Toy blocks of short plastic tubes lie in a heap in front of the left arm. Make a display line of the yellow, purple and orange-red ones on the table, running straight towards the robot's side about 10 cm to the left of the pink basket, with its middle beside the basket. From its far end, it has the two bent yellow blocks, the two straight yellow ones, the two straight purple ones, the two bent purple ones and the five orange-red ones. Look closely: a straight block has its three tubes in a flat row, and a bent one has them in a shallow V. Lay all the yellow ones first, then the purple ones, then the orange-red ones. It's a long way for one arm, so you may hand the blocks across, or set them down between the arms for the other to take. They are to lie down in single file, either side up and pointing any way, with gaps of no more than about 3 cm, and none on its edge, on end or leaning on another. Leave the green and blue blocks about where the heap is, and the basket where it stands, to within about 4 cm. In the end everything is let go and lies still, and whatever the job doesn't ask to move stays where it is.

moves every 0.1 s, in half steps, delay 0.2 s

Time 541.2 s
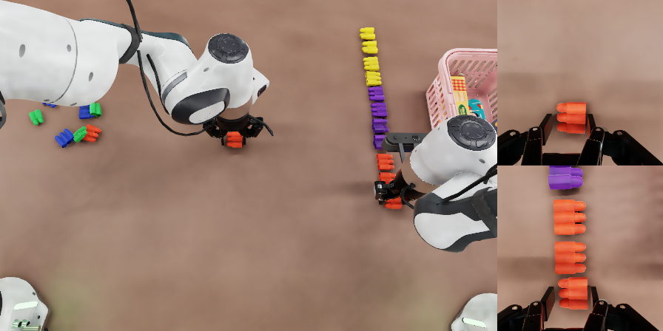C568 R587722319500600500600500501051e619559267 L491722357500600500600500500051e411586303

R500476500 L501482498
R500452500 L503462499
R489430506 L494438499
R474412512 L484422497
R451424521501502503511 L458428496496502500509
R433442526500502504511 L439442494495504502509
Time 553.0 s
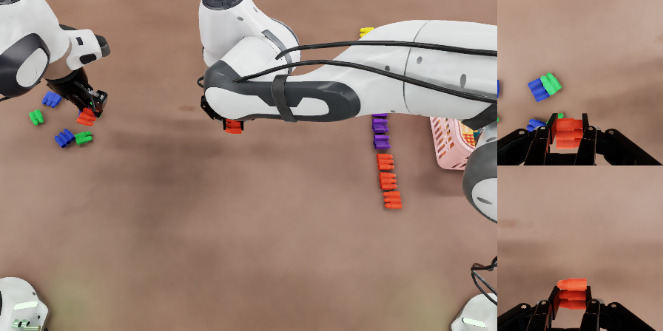C568 R491703359501600491600499498036e582596297 L406702367500600500594500466036e376560282

hold
hold
hold
hold
hold
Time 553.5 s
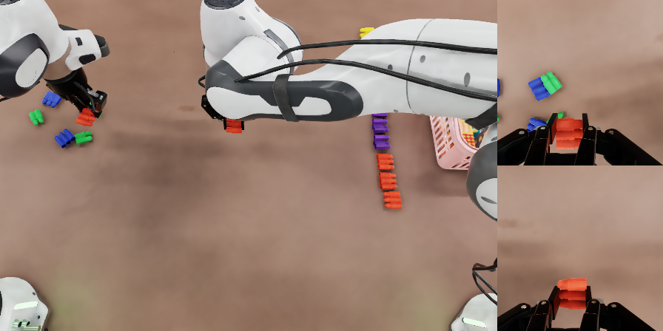C568 R492703358500600491600500498036e583595296 L406702366500600500594500466036e376560281

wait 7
R520502490 L519502502
R541504479 L537504502
R565504464 L559506501500496500490
R585502454 L574508501500492500490
R598498446 L583510506500492500490
R602496442 L584514508500492500490
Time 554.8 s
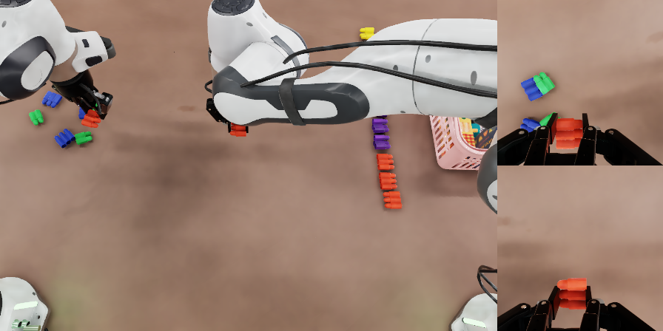C568 R497704356500600491600500498036e585590295 L412702365500600500594500467036e377560281

R601496439 L583516512500492500490
R598496440 L580516513499490502490
R597496439 L579516515499490502490
R593498442 L579516515500490504490
R592498444 L577514514500490504490
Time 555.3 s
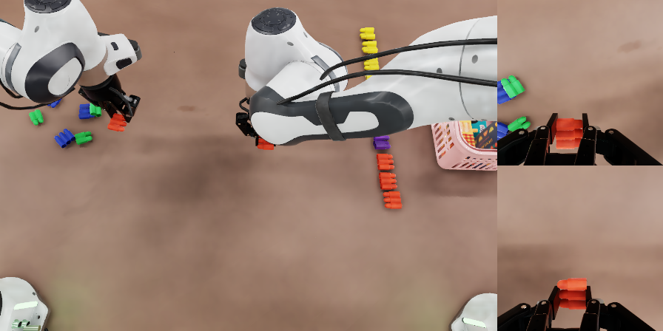C568 R514705347501600491600499498036e594578289 L427703363502600500596498473036e381562284

R591496443 L577514514500490504490
R590496445 L577514516500492504490
R589494446502496501490 L575514515502492505490
R587494446 L577516516501490507490
R586492447 L577516516501490507490
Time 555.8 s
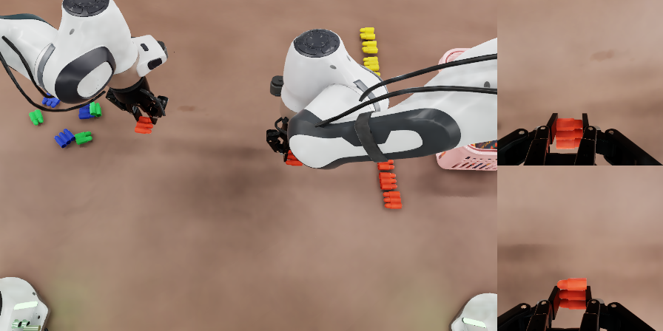C568 R530707338501600491600499498036e602570282 L442704362503600499598497480036e386565288

R586492447 L577516516502490505490
R585492449 L576516517502490505490
R585492449 L576516517502490505490
R584492451 L576516517502490505490
R583490450 L577516520502490505490
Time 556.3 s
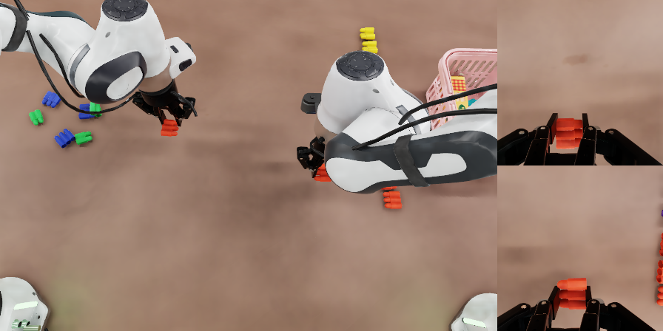C568 R548709328501600490600499499036e610563273 L458706361503600499599497488036e392569293

R582490452 L577518520502490505490
R582490452 L577518520501492507490
R581490454 L574518521503492508490
R581490454 L576520522504492506490
R582488456 L576520522504492506490
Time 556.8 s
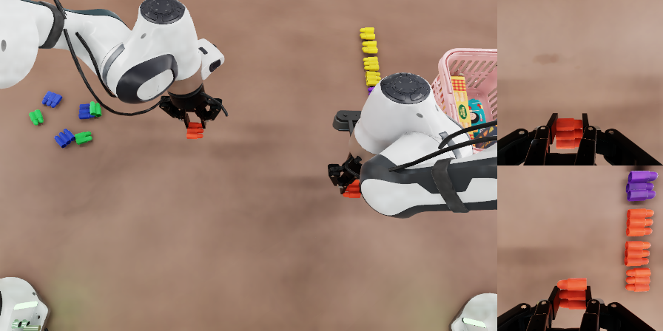C568 R563710319501599490600499499036e616559265 L472707360503600498600497494036e397573296

R581488458504496502490 L573524523504492506490
R582490461504496502490 L572528525504492506490
R579494462505496503490 L567536527506494507490
R575500467505496503490 L557544529506494505490
R553498476505498503490 L539540529506496505490
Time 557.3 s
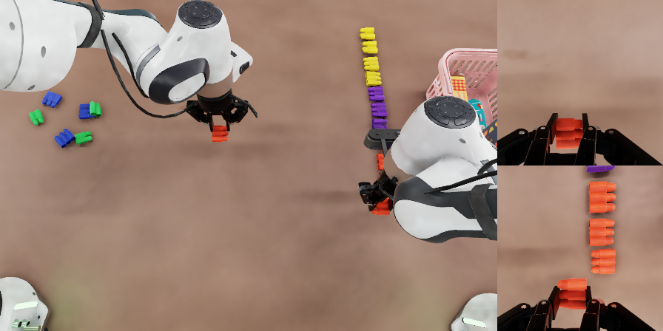C568 R578712310502599489600498500036e621557256 L486709359503600497600497499036e404578299

R536510490505498503490 L521544530506498505490
R522518501505498503490 L508544530506500505490
R512520508 L504540530508500506490
R505524509 L503538528507500503490
R497528512 L505534527507500503490
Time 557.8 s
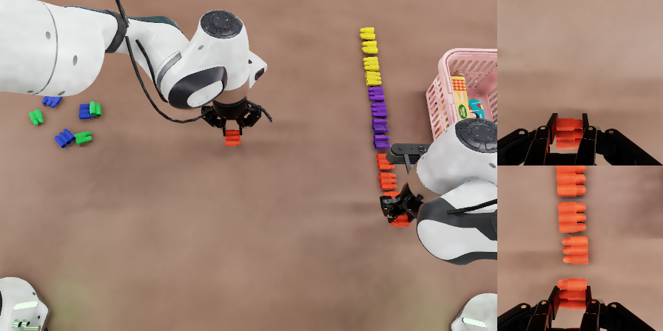C568 R587715305502600492600498500036e624556252 L491715359502600497600498500036e409584302

R492530512 L506532525507500503490
R490530513 L506528525507500503490
R490524513 L506522525508500502490
R490522511 L506522525508500502490
R490520511 L504522524508500502490
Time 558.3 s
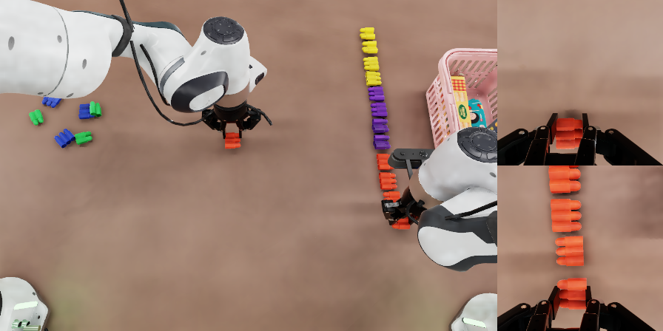C568 R588719305501600493600499500036e622557256 L491719359501600497600499501036e410586303

R490520511 L503524521507500503490
R490520511497498503490 L503524521507500503490
R489516510 L505522522507502503490
R489512510 L504518524507502503490
R487508514 L506514525508500502490
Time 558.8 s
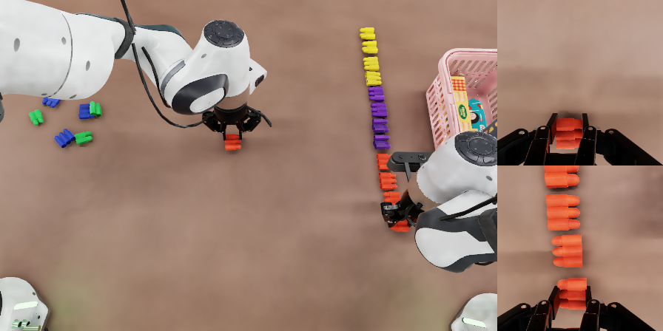C568 R589721304501600492600499500036e620557259 L491721359501600496600499501036e411587304

R486504516 L504512524508500502490
R486504516 L504512524508500502490
R486504516 L502512523507500503490
R487504514 L504512520505502503490
R490504511 L505510513
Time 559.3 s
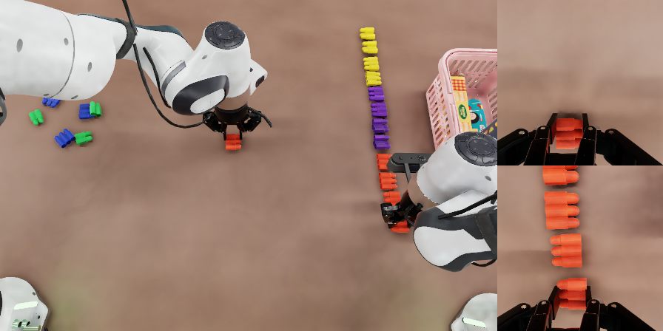C568 R588722304501600492600499500036e620557260 L491721360500600498600500501036e411588304

R493504506 L503506508
R497502501
hold
hold
R502496496 L499498497
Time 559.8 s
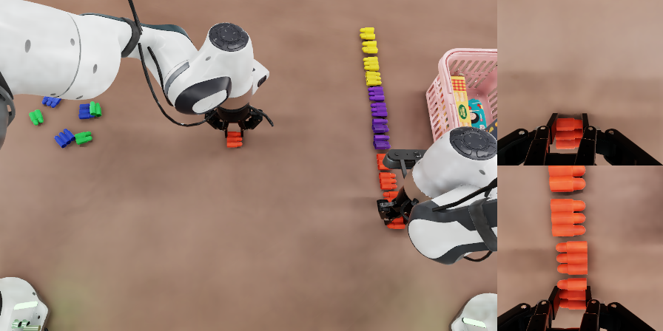C568 R587723306500600491600500501036e619558262 L491723363500600500600500500036e412589305

R501496498 L499498497
R501496498 L499498497
R501496498 L499498497
R501496498 L499498497
R501496498 L499498497
R501496498 L499498497
R501496498 L499498497
R501496498 L499498497
R501496498 L499498497
R501496498
R501496498
R501496498
R503498497500500500515 L496498498500500500515
R503498497500500500515 L496498498500500500515
R503498497500500500515 L496498498500500500515
R502500496500500500508 L496498498500500500510
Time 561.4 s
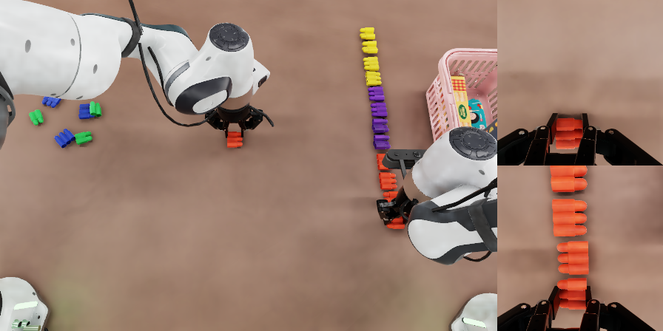C568 R587722306500600491600500501047e619558262 L492723362500600500600500500046e412589305

hold
hold
L496498498
hold
L496498498
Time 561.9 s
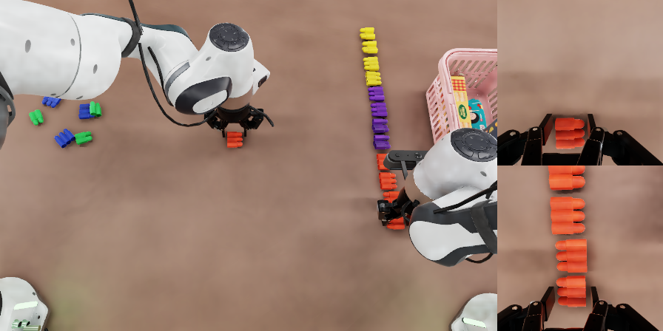C568 R587722305500600491600500501051e621557258 L491722362500600500600500500051e411588304

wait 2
R498478504 L496482498
R499456506 L498464499
R489432515 L494440499
R478414523 L490424498
R457422535502500501511 L473424496
R442440544501502498511 L457432493
R429466549499502497510 L442448491
R420486549498502495500 L435462488
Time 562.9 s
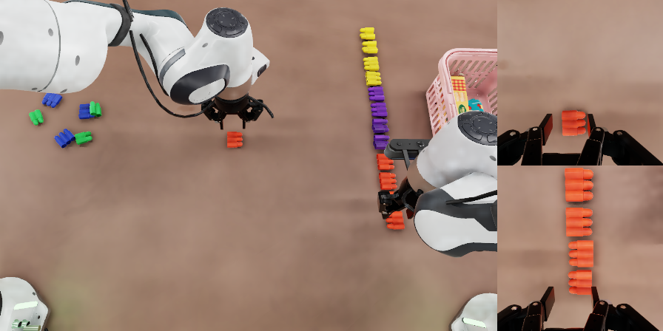C568 R583710309498600491600502502062e624556251 L489711364499600502600501501051e408583302

R417502550496502494500 L432470486495500497500
R415514551494504493500 L432474484493500497500
R411524554493504492500 L436474486494502495500
R410528555493504492500 L438474487494502493500
R409528557493502492500 L441474488495502491500
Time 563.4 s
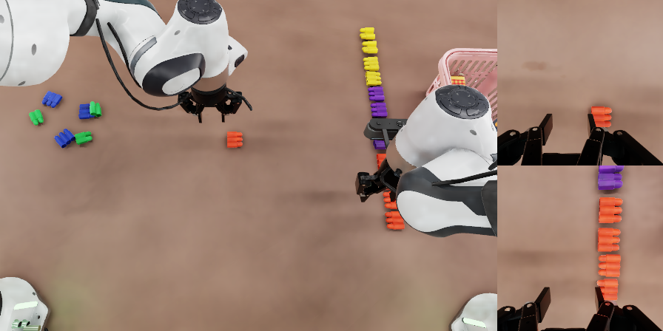C568 R569704316497600492600503502062e622557254 L475705364497600502600503501051e400575297

R409528557493502492500 L441474488495500491500
R409526557494504493500 L443474489497500492500
R409526557494504493500 L443474489497500492500
R410526555494504493500 L445472490497502492500
R410528555494504493500 L444472492497502492500
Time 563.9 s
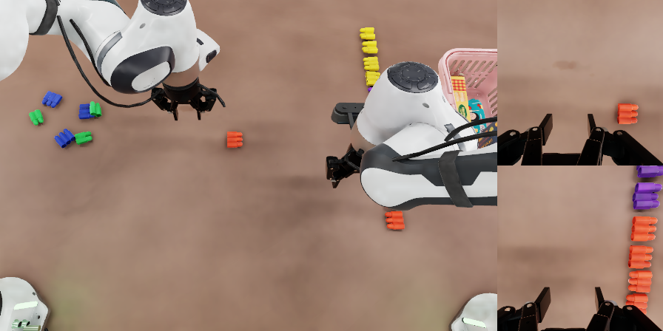C568 R552705325497599490600503502062e614560267 L460701363496600501600504501051e393569292

R411528558494504493500 L445472494498502490500
R411530558494504493500 L445472494498500490500
R412532561495504491500 L445472494498500490500
R412532561495504491500 L444470496498500490500
R411534563497504492500 L444470498498500490500
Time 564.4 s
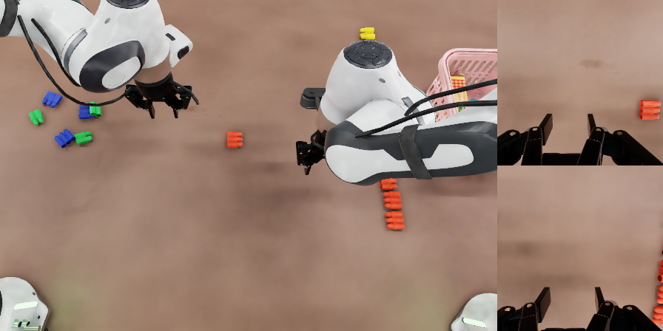C568 R539704332497599487600503503062e608565275 L449698362496600500600504501051e388564287

R413534563496504494500 L443468500500500491500
R414536566497506492500 L443468500500500491500
R418536568497506492500 L445468501500502491500
R418538568497506492500 L445468501500502491500
R419538570497506492500 L445468501500500491500
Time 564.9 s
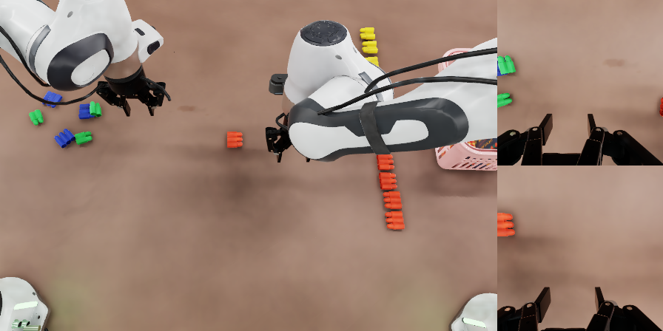C568 R523703339497599485600503503062e601572284 L435694362496600500600504501051e383561280

R419540570498506490500 L445468501500500491500
R420542573498506490500 L445468501500500491500
R420544573500506491500 L445466499500502491500
R424546573500506491500 L447466500500502491500
R445548562502506492500 L465472499498500490500
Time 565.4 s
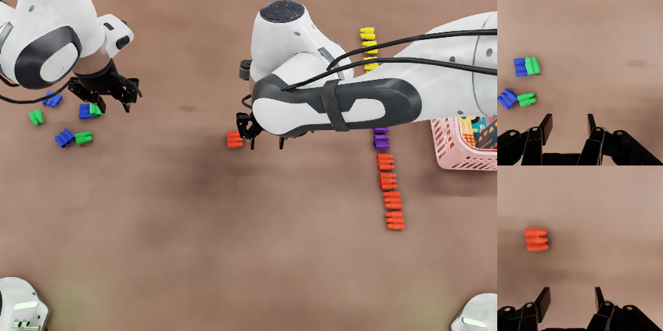C568 R506702347497598482600504504062e592582292 L421690362496600500600504501051e379558273

R455550559502508490500 L472474498498500490500
R464550554502508490500 L478476499498500490500
R469548552502508490500 L482476501497502492500
R473548549502508490500 L484476501499502493500
R486546544502508490500 L495478502500502491500
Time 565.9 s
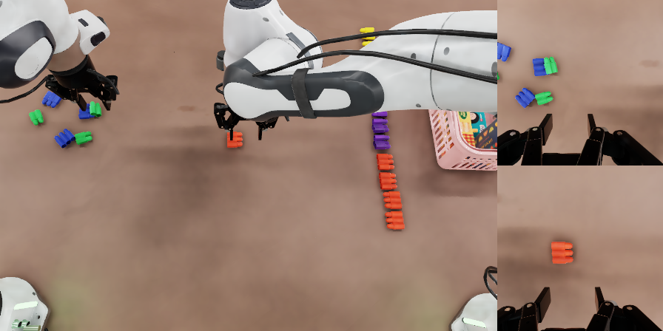C568 R497703352497598482600504504062e587590296 L414688361496600500600504501051e377557269

R492550540502508490500 L497480503500502491500
R496554538502508490500 L497480503500500491500
R498556539504508491500 L494480504498500490500
R496556538505508489500 L493480506498500490500
R497556536505508489500 L493480506498502490500
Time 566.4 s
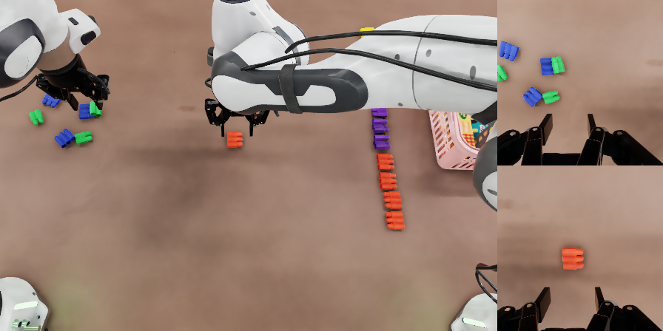C568 R493704354497598481600504504062e583595298 L410687361496600500600504501051e376556267

R497556534503508488500 L496480505500502491500
R502552534504508491500 L503482503500502491500
R507550532504508491500 L507482503500502491500
R512548532504510491500 L512484503500500491500
R514544531504508491500 L511484505498500490500
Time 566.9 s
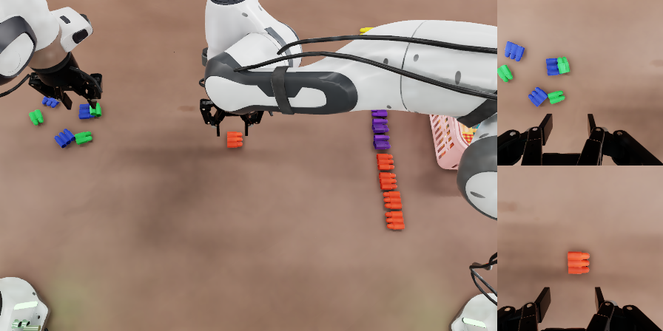C568 R490706355497598481600504505062e582599299 L407686361496600500600504501051e375556266

R513544528504508491500 L511484505498500490500
R513544528504508491500 L511484505498500490500
R511542523502508492500 L510486507499502493500
R508534515501506494500 L508488506
R505522509 L508492506
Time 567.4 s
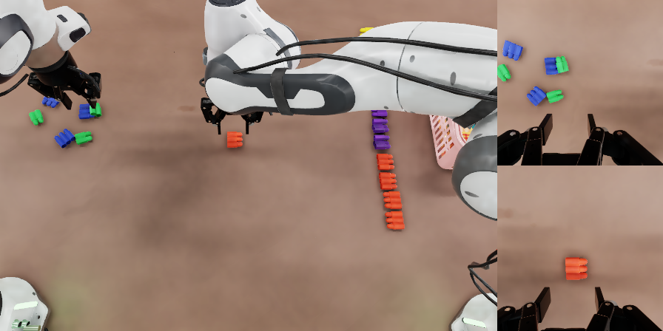C568 R492710358500599483600500502062e581601300 L408685361499600500600501501051e375556265

R501508503 L506496505
R500496500 L506500505
R502490496 L505502503
R502490496 L504504502
R503494495 L504506502
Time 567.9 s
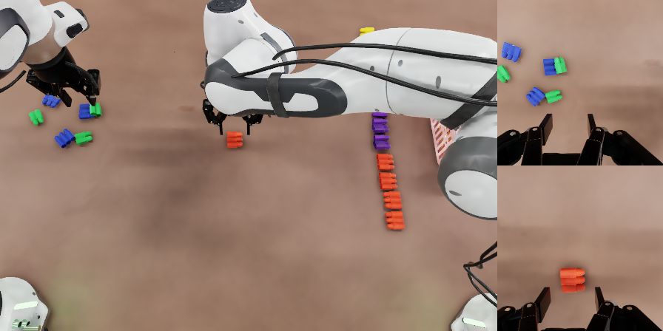C568 R492712360501599483600499500062e580605301 L408684361500600500600500500051e374556265

R503496493 L502506501
R503496493 L501506503
R503496493 L501506503
R503496493 L501506503
R505496494 L501506503
R504498495 L501504503
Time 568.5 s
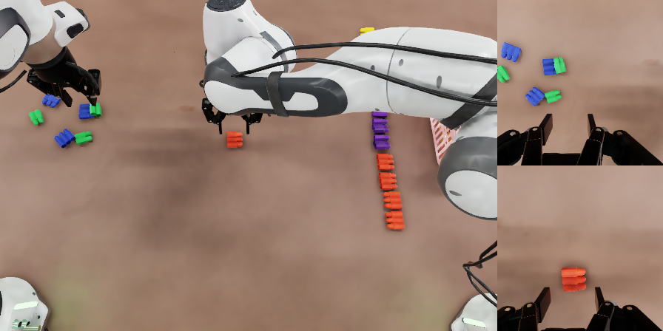C568 R491712360501599483600499500062e580605301 L409684361500600500600500500051e375556265

R506500496 L501502503
R503500497 L503500503
hold
hold
R498502504
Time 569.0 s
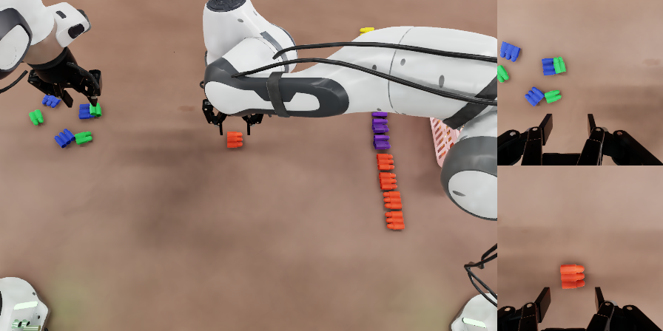C568 R492711359501598483600499501062e580604301 L409684362500600499600500500051e375556265

R498502504
R497502503
R497502503
R495502502
R495502502
R494514513501496503500
R492524523502492501500
R493540521502490501500
R490554517501490503500
R486558511501490503500
R487556509501492503500
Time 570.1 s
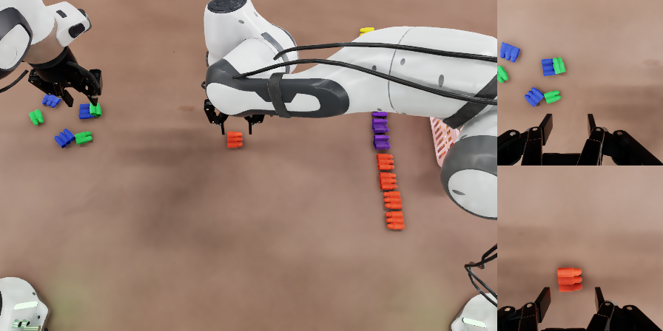C568 R493714360502599484600498502062e580605301 L409684362500600499600500500051e375556266

R487546505498492504500
R486536502497494503500
R486524502498494504500
R486514507498494504500
R485510508498494504500
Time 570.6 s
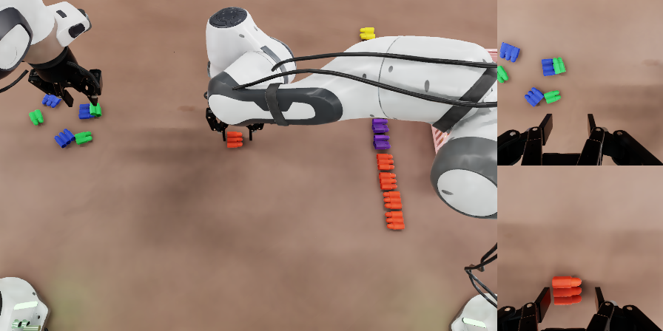C568 R493721359502599483600498503062e579608302 L409684362500600499600500500051e375556266

R487508509499494502500
R488510508499494502500
R488510508499494502500
R489510506
R489508504
R494504499497498501460
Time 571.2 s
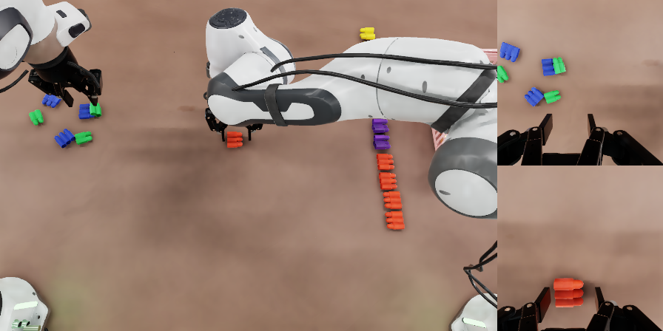C568 R492722360501599483600499504062e579609302 L409684362500600499600500500051e375556266

R498500499498498499460
R501496498498500499460
R503494497498500499460
R503494497500500500464
R503498497500502500464
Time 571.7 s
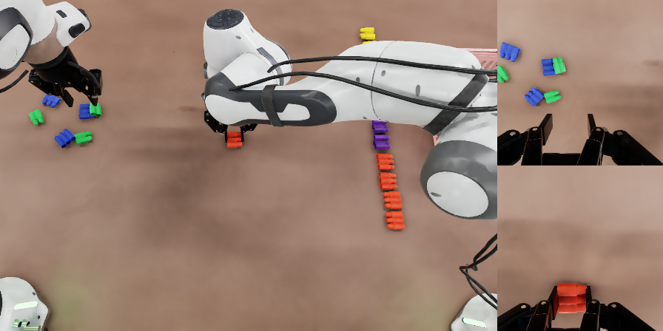C568 R491723360502599483600499506036e578612303 L409684362500600499600500500051e375556266

R503498497500502500464
R503498497
R503498497
R503498497
R503498497
R503490497
R503480497
R503462497
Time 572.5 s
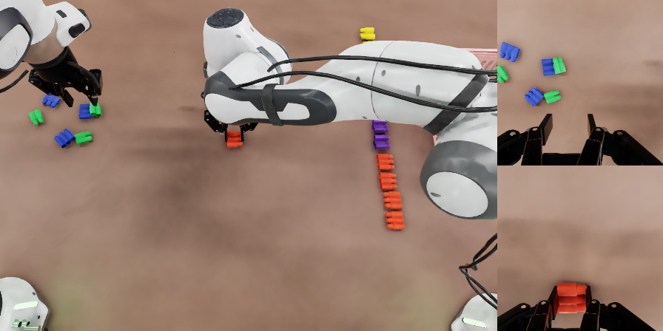C568 R491723360501598482600500505036e578611303 L409684362500600499600500500051e375556266

R504446495
R507428494
R508416493
R510410493
R510408493
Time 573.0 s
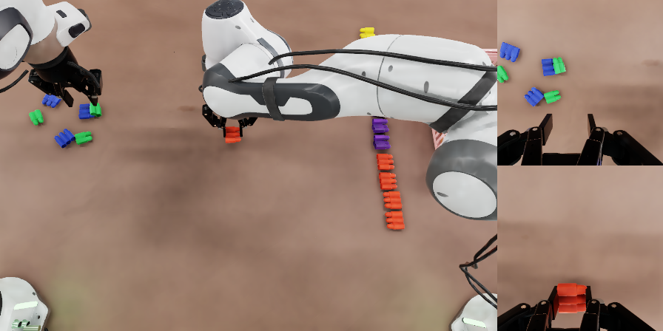C568 R490714361501599483600500505036e579608302 L409684362500600499600500500051e375556266

R510436493
R510466493
R508490493
R508504493
R507506494
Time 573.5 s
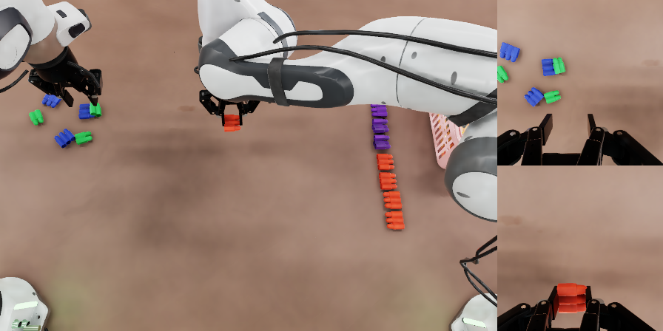C568 R491702361501599483600500506036e580602300 L409684362500600500600500500051e375556266

R506504496
R503500497
hold
hold
R502496501
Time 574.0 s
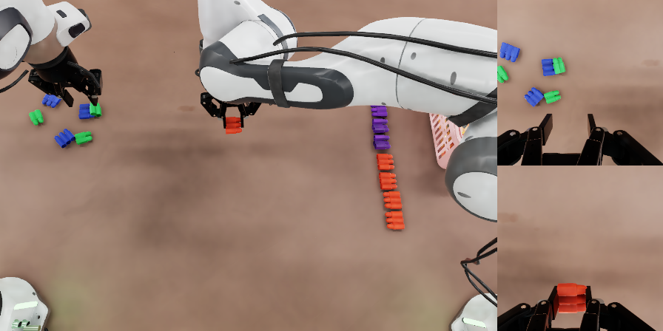C568 R491703360502599483600499506036e580602300 L409684362500600500600500500051e375556266

hold
hold
hold
hold
hold
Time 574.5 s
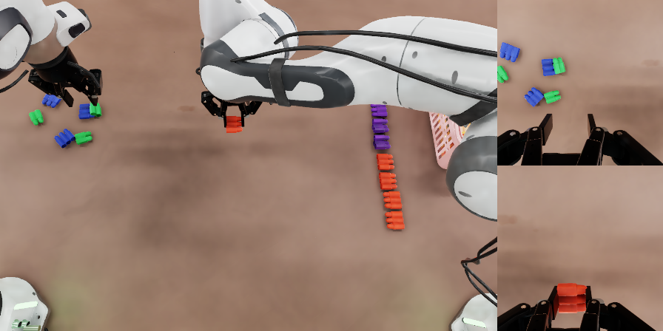C568 R492703360502599483600499505036e581602300 L409684362500600500600500500051e375556266

hold
hold
hold
hold
hold
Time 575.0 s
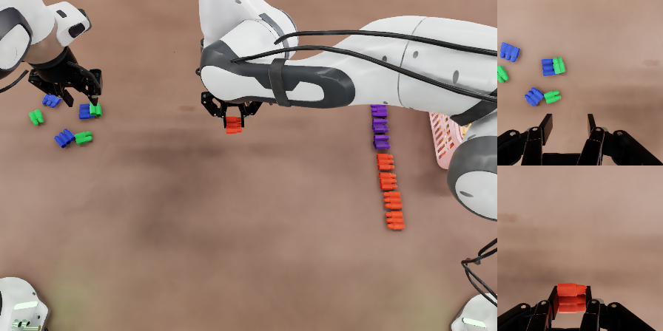C568 R491703360501598483600499505036e581601300 L409684362500600500600500500051e375556266

R518502489
R539504474
R560506462
R576502451
R586500443499500502490
R588498439
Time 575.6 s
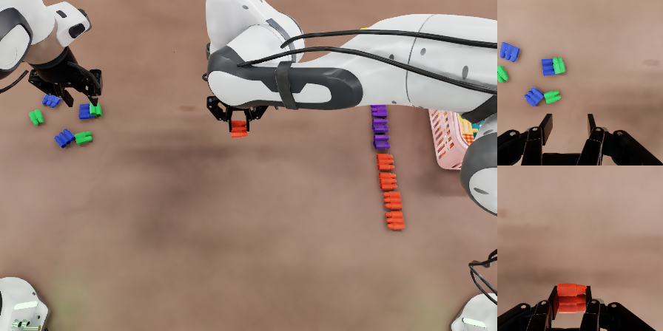C568 R497704356502598482600499505036e584595298 L409684362500600500600500500051e375556266

R590498440
R587498441498498504490
R586500443
R583500444
R582500448500496504490
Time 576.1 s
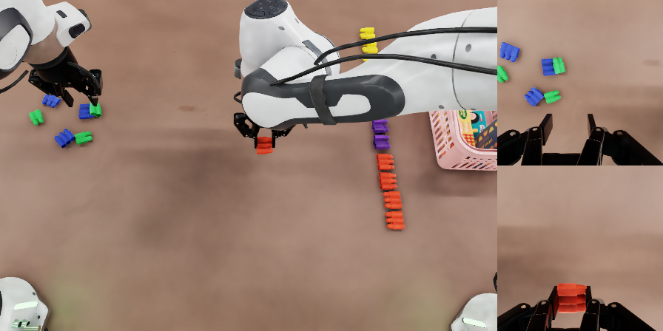C568 R513705345503598481600497502036e593582293 L409684362500600500600500500051e375556266

R579498448499496506490
R578496450499496506490
R577494452499496506490
R577494452499498506490
R575494453499498506490
